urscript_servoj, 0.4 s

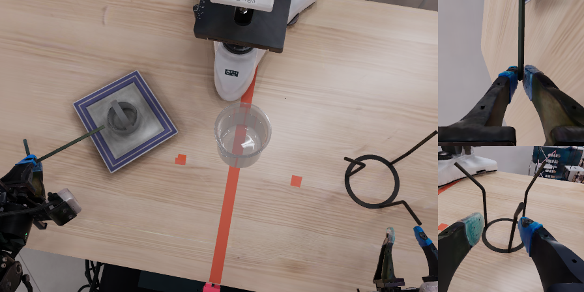R joints -21 30 -2 48 10 20 64, 215 -278 115, 97 25 -6, 25 -97 6, 35. L joints 27 -35 5 70 36 24 -6, 235 333 80, 91 13 -40, -36 -24 -90, 5. Camera 130 -3 815, 24 4 -97, 17 -99 0
servoj([-0.3663, 0.5254, -0.0349, 0.8356, 0.1699, 0.3510, 1.1130]) # right
rq_move(159) # right
servoj([0.4777, -0.6180, 0.0947, 1.2300, 0.6307, 0.4149, -0.1088]) # left
rq_move(241) # left

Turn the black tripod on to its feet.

servoj([-0.2897, 0.5304, -0.0624, 0.6897, 0.1387, 0.3667, 1.2083]) # right
rq_move(158) # right
servoj([0.4681, -0.6168, 0.0910, 1.2172, 0.6610, 0.4039, -0.0686]) # left
rq_move(255) # left
